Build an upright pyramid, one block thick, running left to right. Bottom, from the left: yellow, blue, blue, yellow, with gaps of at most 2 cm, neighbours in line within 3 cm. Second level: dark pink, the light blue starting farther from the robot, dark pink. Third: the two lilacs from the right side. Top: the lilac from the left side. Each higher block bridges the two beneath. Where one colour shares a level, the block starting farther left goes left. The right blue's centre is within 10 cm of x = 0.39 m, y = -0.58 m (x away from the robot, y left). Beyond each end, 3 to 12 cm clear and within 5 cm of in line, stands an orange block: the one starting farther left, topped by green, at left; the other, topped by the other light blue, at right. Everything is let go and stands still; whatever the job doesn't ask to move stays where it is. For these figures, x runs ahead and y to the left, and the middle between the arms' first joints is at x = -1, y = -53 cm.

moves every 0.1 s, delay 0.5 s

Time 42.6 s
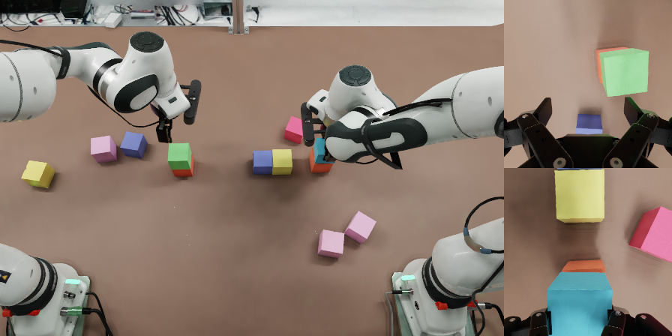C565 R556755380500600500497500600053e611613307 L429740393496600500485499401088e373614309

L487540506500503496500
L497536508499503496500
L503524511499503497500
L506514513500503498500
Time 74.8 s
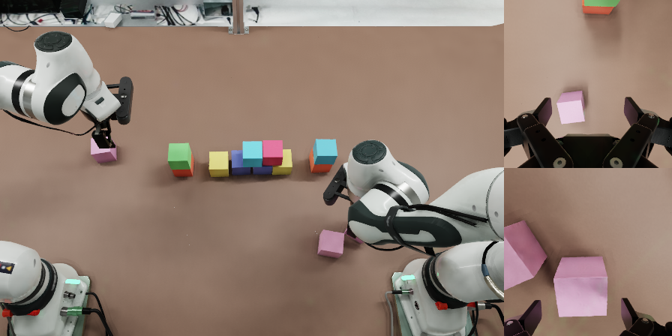C565 R581764325522597487557498582088e616610273 L394732384502600499506499400088e364609282

R497505503499500498460 L413511514500493504500
R493489506499500498460 L413512516499492504500
R488474509499500499460 L413511518499492503500
R478452517499496499460 L412511521499492503500
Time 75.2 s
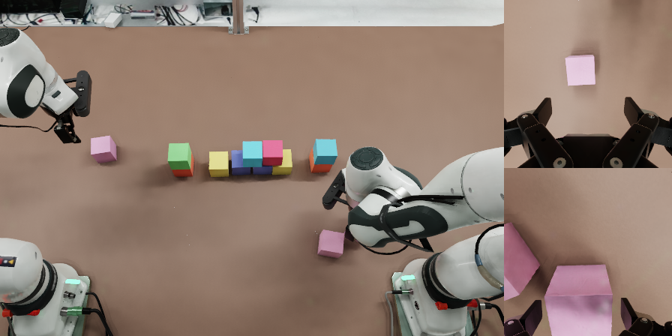C565 R581770324521597485558500582071e612610281 L370734388503600500514499401088e361609284

R471434525500493499490 L411511522498492503500
R461426534501487500490 L410511522498492504500
R455427538501483500490 L411511523498492503500
R449438543500480500490 L411511523498493503500
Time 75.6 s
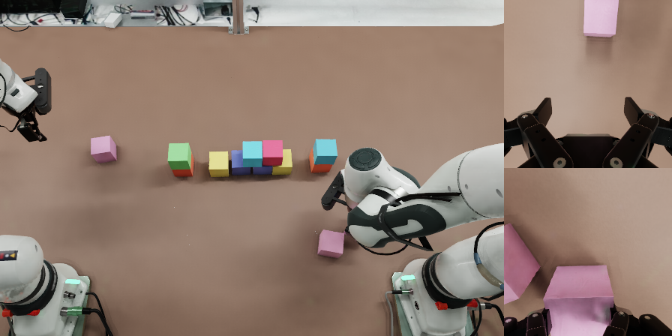C565 R579768325522596484558500581058e612610280 L340737392503600502525501403088e357610291

R447449547499478499490 L412511524498493502500
R442463552498477498490 L413511524498493501500
R438476554496476497490 L415511525498492500500
R433486556495477497490 L415512524497493500500
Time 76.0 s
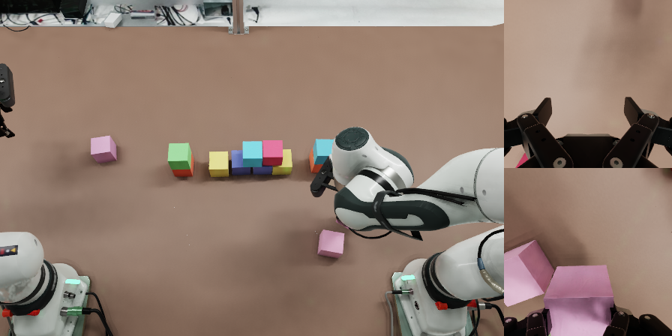C565 R566749334523597488549499587058e614610275 L313740397502600502534501406088e352612302

R431491558494478497490 L416512524497494499500
R430493561494480497490 L419516524497495499500
R430493563494481497490 L422519524498496499500
R432498561494485497490 L435526522498498499500
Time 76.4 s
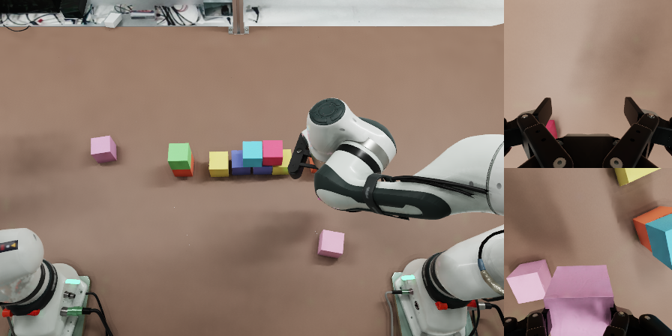C565 R551735345524597497530495595058e613610279 L289743402500600502541502409088e345616313

R434502559495488498490 L447530520
R444514551496493498490 L466530517
R455524544496496497490 L480527515
R472530535497499497490 L492515512
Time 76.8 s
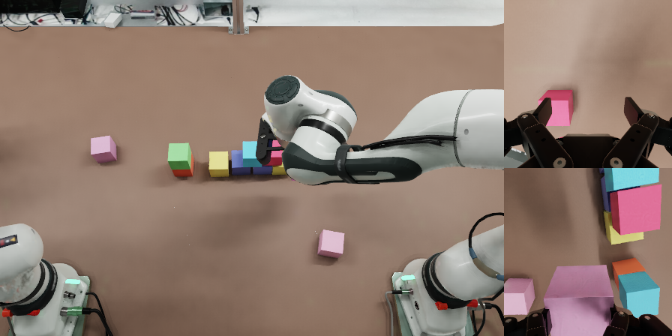C565 R529730362526597502506496600058e603614302 L260748407499600502547502412088e334627327

R483531528498500497490 L498504510
R494523521500501497490 L501496508
R500513517501501497490 L502493506
R503505515502502497490 L503493504
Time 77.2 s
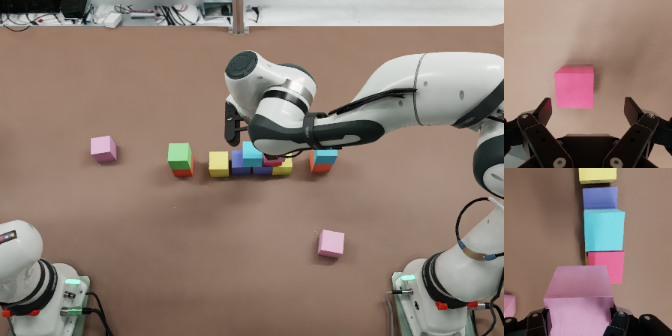C565 R513731372525597502498499600058e596621318 L249757409499600500548501412088e327635334

R504501514502502497490 L504494503
R504501514502502497490 L504495502
R506502514502502497490 L504496502
R506503514502502497490 L504496501
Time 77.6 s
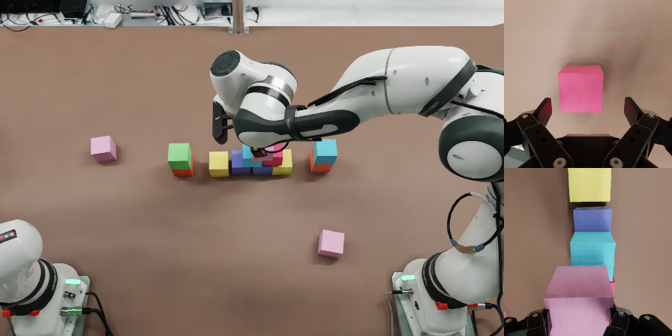C565 R508739376525597499497502600058e591628326 L247760411499600500547500412088e325639336

R507504514502502496490 L503496501
R507504514502502496490 L503496501
R507504514502502496490 L503496501
R506504513501502497490 L504496501
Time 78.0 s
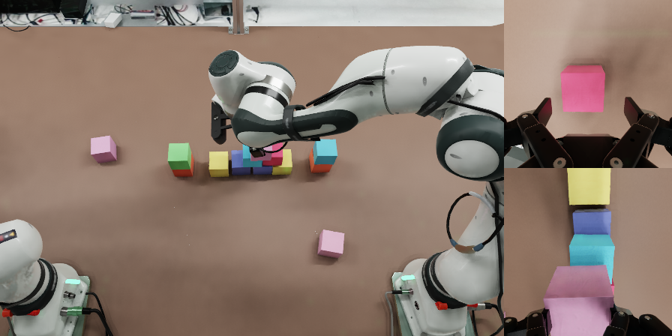C565 R507738376525597499497501600058e590628326 L247759411499600500547501412088e325639336

R506504514501502497490 L504496502
R504504512 L503496502
R503504510 L503497501
R503504509 L502497501
R503504508 L502497500
R502504507 L502497500
R501503505 L502497500
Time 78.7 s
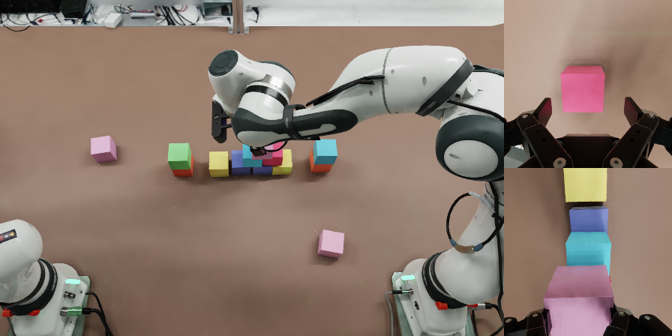C565 R508738377526597500497501600058e590629326 L248759411500600500547500412088e325639336

R501502503 L503497501
R501501502 L503497501
R501500502 L502498501
L502498500
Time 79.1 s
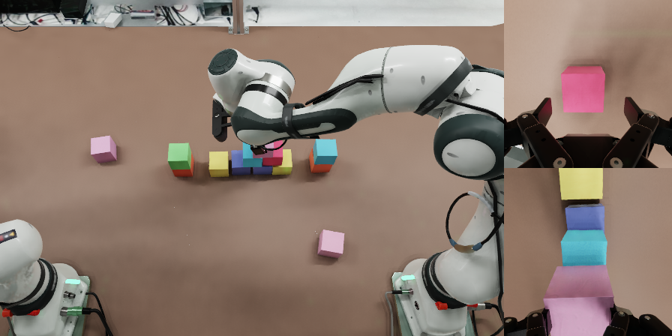C565 R509739379527596500498500600058e590629327 L248759411500600500547500412088e325639336

L502498500
L502498500
L502498500
L502498500
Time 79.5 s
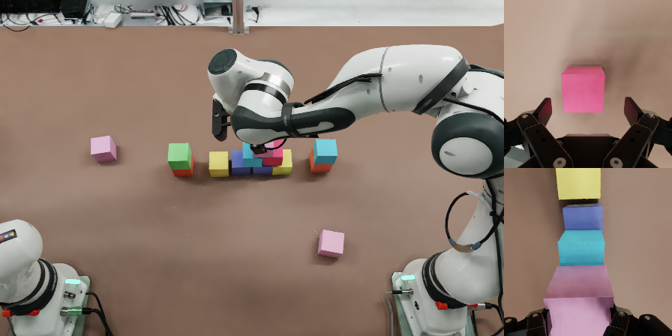C565 R509739379528596500498500600058e589630328 L248759411500600500547500412088e325639336

R500506501 L500511501
R499510502 L499523501500499500500
R499512501 L498533502
R498512501 L496540503
R497509501500500501531 L494536504
R496507501501500501531 L494529505
R496504501501500502531 L494518505501500502460
R496502501501500502523 L494510505501500502460
R496480501501499502510 L495506505501500502460
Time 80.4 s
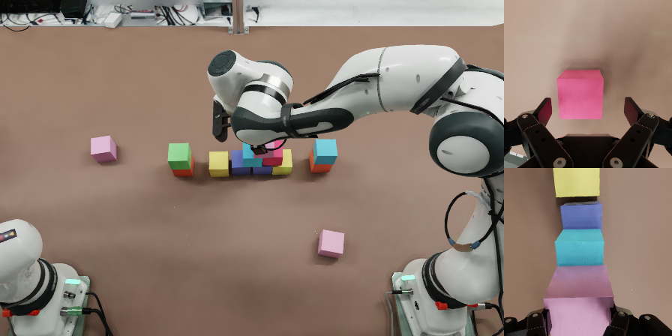C565 R509741379529596500499501600058e589631329 L249765411502600499548499412088e324641338

R497459500 L495504504501500502460
R510444483501501502500 L505488501501500501460
R524436464500502503500 L515472498501500501460
R541456441499503504500 L537456494501501501460
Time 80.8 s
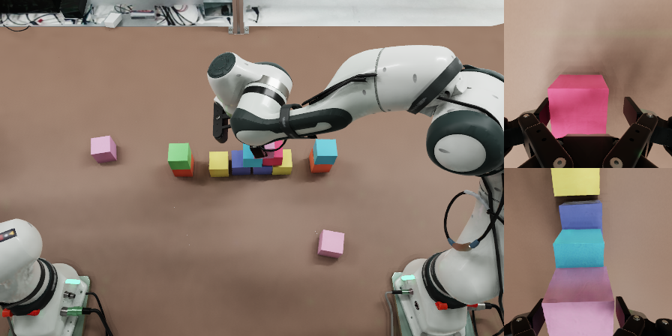C565 R509743379529596499499501600089e589631329 L249772411502600499548498412069e322644340

R558480426500504505500 L558444488
R570507420501505505500 L580447481499502501490
R576524420502505505500 L592455474498503502490
R579531423503506505500 L598468468497503503490
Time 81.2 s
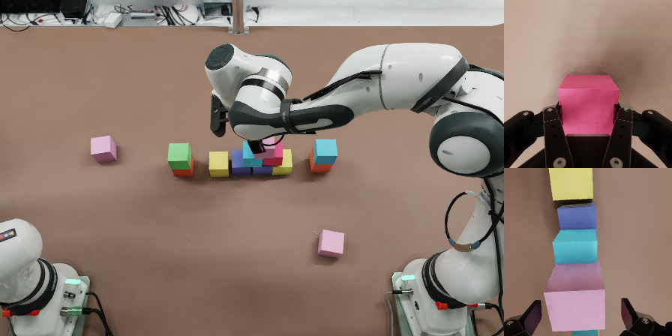C565 R508732379527596500501500600088e591628325 L249770412501600500548499412054e324642338

R577531426504507506500 L597478467498504503490
R575529430505507507500 L595484468499504504490
R572528433506506507500 L592487469500504504490
R568529438507505506500 L591486470500505504490
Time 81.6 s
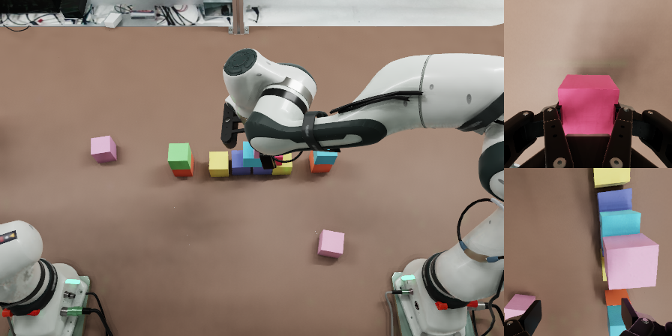C565 R519729357523597495507503600088e601616307 L266756413503600502545500411054e332632332

R564531442507504506500 L590485471500505504490
R555533455507502506500 L589484472501505504490
R546534467506501505500 L588484473501505504490
R533531482505501505500 L587485473502506504490
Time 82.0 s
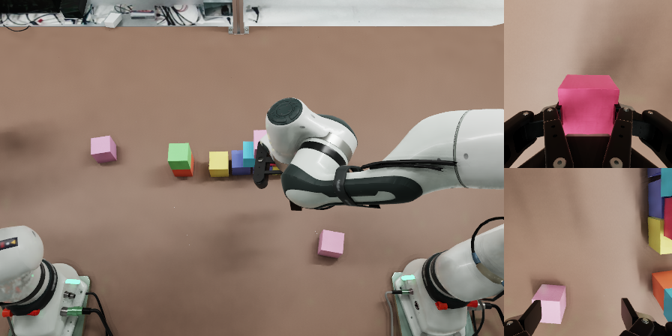C565 R537740333519598492515506599088e610611284 L295750408504600500541498409054e344620321

R523527492504501504500 L586485474502506505490
R514517500503501504500 L584485474502506505490
R508509502502502504500 L584485475502506504490
R504505503502502504500 L583485475502506504490
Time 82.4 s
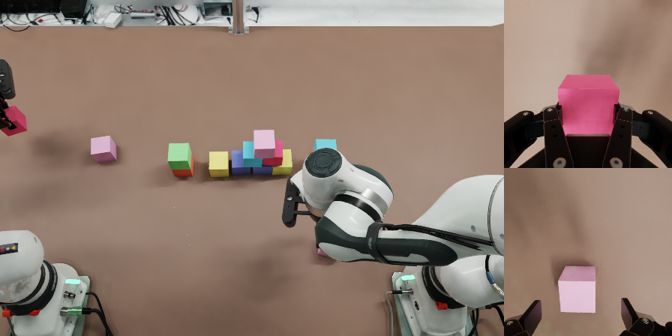C565 R553752313517598494517503598088e618611268 L327746403504600498535497406054e353614309

R503503502501502503500 L582486475502506504490
R504503502501502503500 L582486475502506503490
R504503502501502503500 L583486476502506503490
R504503502501502503500 L583485476502505502490
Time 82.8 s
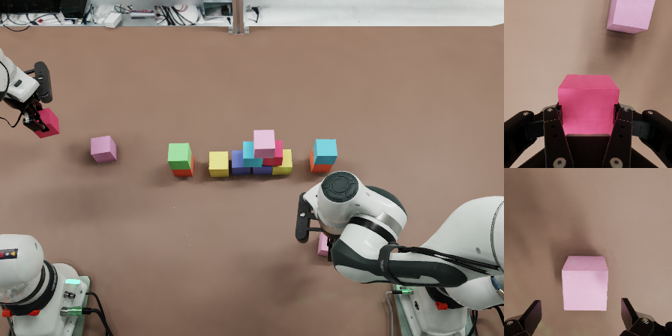C565 R557757312517599497517501599088e620611265 L351742399503600498529497404054e358611300

R504503502501502503500 L584486477501505501490
R504503502501502503500 L584485478501504501490
R504503502501502503500 L585484481501504501490
R505503502 L586484484501504500490
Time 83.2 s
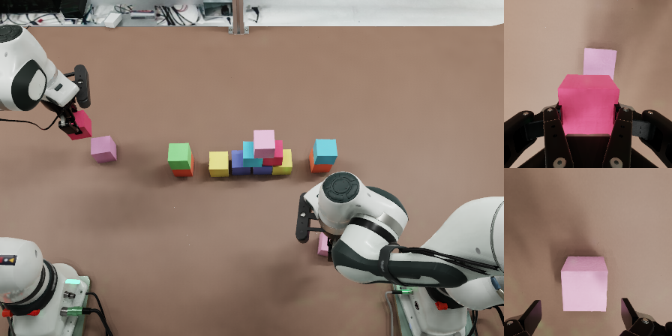C565 R557757312516599497517501599088e620611265 L382738393501600499520499402054e363610293

R504501502 L587485485500504500490
R503499502e502503489 L588488487500503500490
R501498502e502503488 L590491489499503500490
R501497504 L591497490499503500490
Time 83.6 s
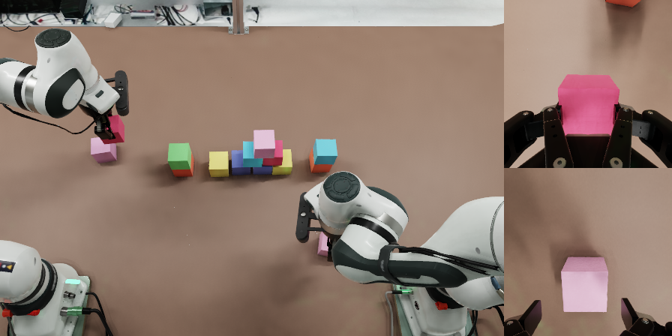C565 R557757312515599496518501598088e620611265 L405735388500600500514500401054e366610291

R502496506 L591501492499503501490
R502495507 L588515496499503502490
R502495507 L587526498500503502490
R502495507 L578544502500502502490
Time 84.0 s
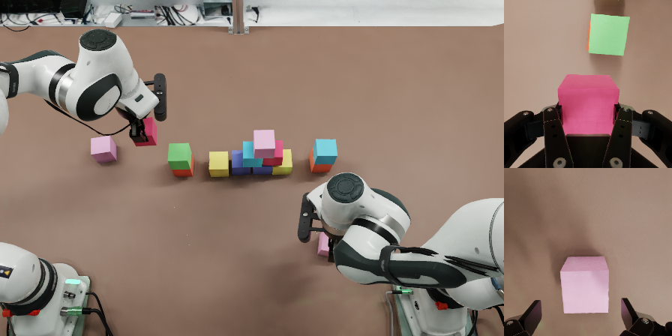C565 R557758311514599496520501598088e620612265 L431729382501600501508501400054e370610293

R502495507 L571558504
R502495507 L557563507
R502496505 L547563509
R503497502 L535553510
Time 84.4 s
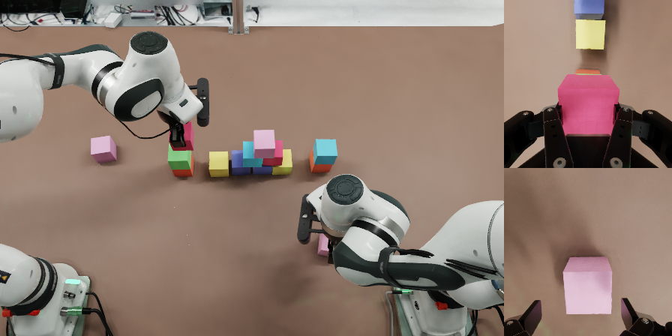C565 R557759311514599496520501598088e619612265 L458729377502600500503500400054e376614303

R503499500 L527542510503500501490
R503499500 L518525509504500501490
R503500499 L512512507504500501490
R503499499 L507504506505500501490
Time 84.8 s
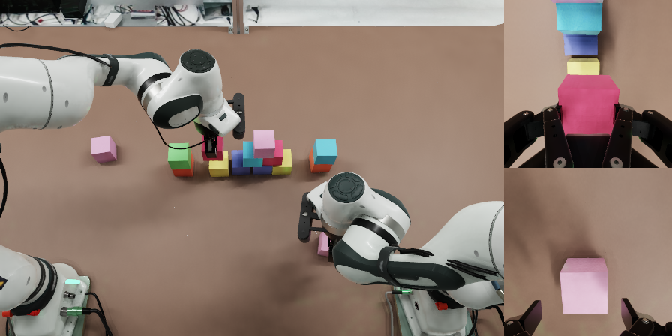C565 R557758312513599497519501598088e620612264 L475744376501600497502497400054e385621318

R503499499 L504502506505500501490
R502499499 L503503505505500501490
R502499499 L502503504505500502490
R502499499 L502504504505500502490
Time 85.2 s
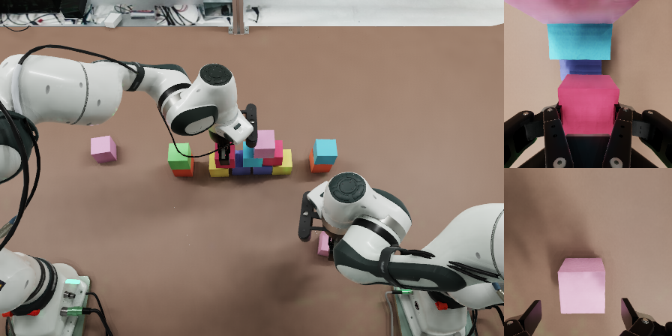C565 R557758312513599497518500598088e620612263 L481754377501600495501495400054e391628326

R502499499 L502504503505499502490
R502499499 L502504503504499502490
R502499499 L502504503504499502490
R502499499 L502504504504500502490
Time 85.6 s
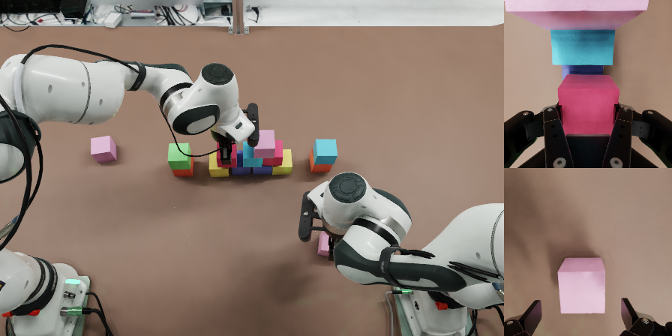C565 R557758312513599497518500598088e620612263 L482754377501600496501496400054e391628326

R502500499 L502504503504500502490
L501504503504500502490
L501504503504500502490
L501504503504500502490
